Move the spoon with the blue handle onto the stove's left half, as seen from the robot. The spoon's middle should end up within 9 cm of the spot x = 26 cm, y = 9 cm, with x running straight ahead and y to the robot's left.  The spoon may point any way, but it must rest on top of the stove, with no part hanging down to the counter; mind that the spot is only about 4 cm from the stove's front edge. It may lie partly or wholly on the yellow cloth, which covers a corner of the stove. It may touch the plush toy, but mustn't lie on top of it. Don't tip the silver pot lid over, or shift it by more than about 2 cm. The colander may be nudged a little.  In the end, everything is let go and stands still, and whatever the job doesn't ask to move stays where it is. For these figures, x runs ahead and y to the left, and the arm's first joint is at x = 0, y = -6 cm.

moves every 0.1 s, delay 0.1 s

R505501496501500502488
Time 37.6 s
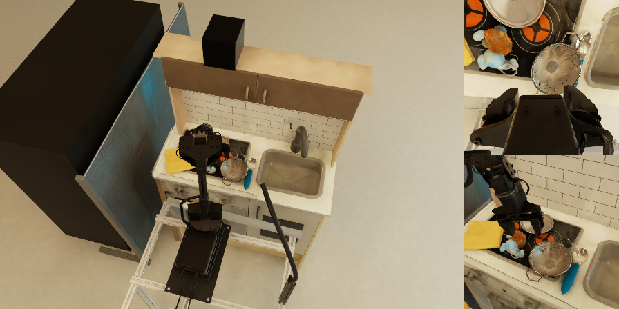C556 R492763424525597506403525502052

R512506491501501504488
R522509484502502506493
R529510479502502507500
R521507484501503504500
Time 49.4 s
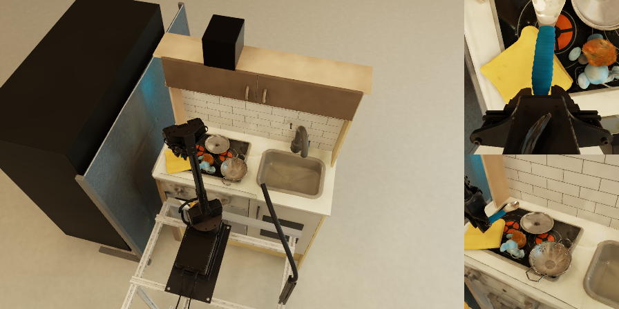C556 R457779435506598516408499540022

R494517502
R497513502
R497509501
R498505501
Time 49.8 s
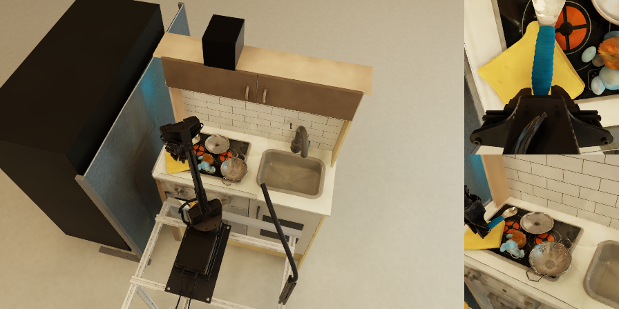C556 R455784435507599516408500539022

R498503501501500501516
R498502501501500501516
R499501501500500500513
R498500500
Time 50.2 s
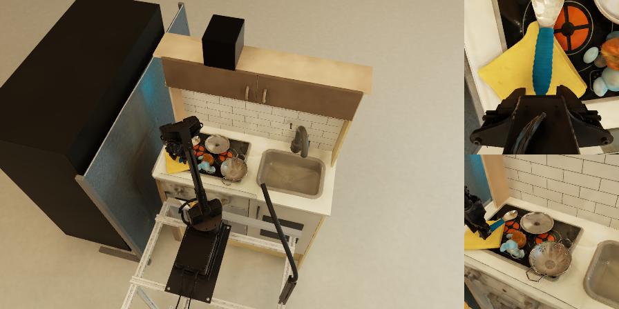C556 R455785436506598516408499539035

R499494499
R500488499
R500479498500500500516
R500470498500500501516
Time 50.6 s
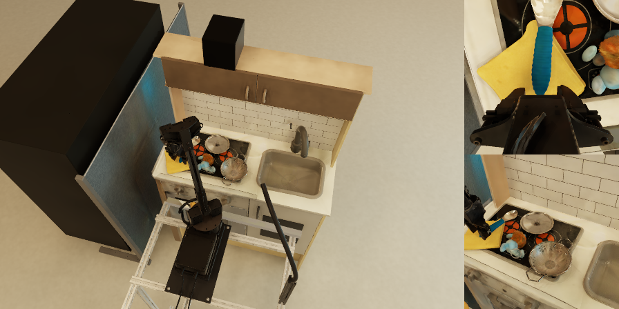C556 R455783435507599515408500539040

R500468498501500501509
R500471497
R500483496
R500494498
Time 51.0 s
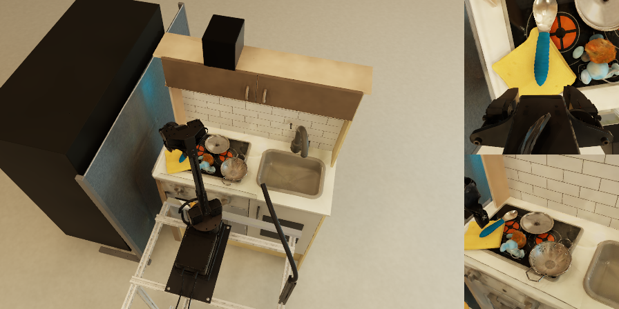C556 R455772435506598517408499540051

R500500497
R501500497
R500501497
R500500497
R500500497
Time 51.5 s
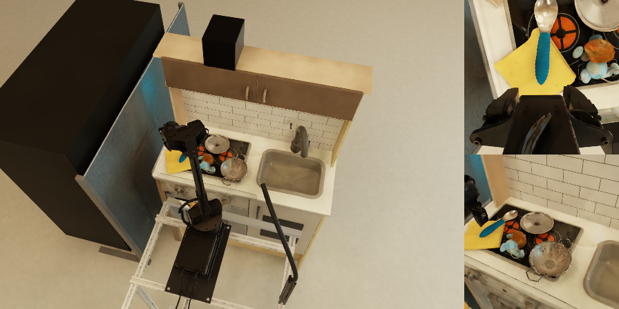C556 R455771435506598517408499540051

hold
hold
hold
hold
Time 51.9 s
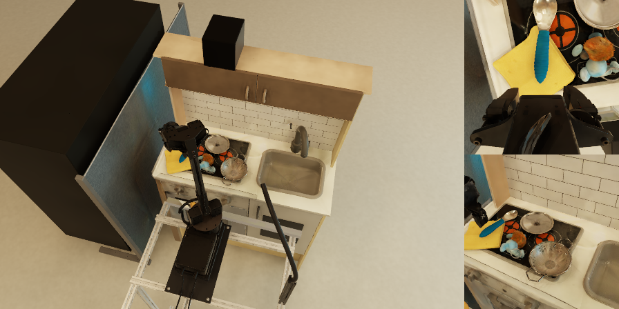C556 R455771435506598516408499540051

hold
hold
hold
hold
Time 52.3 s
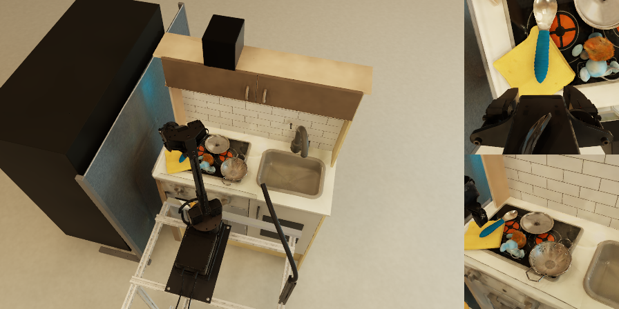C556 R455771435506598516408499540051

hold
hold
hold
hold
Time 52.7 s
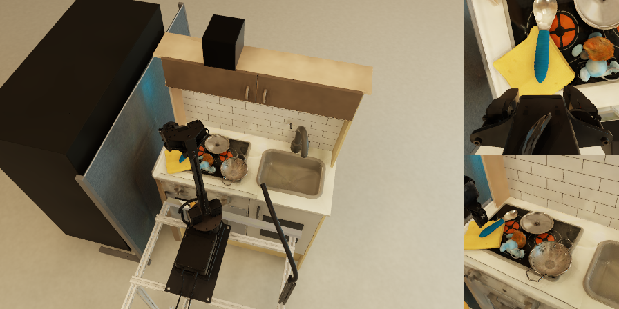C556 R455771435506598516408499540051

hold
hold
hold
hold
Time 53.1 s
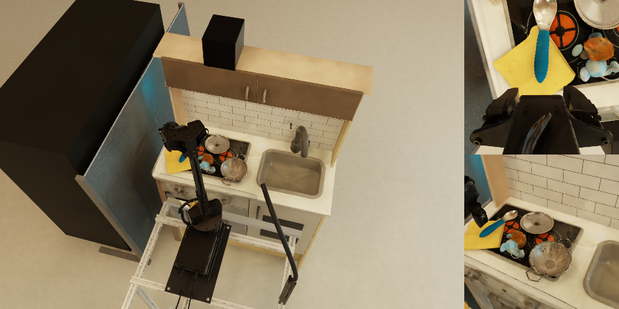C556 R455771435506598516408499540051

done
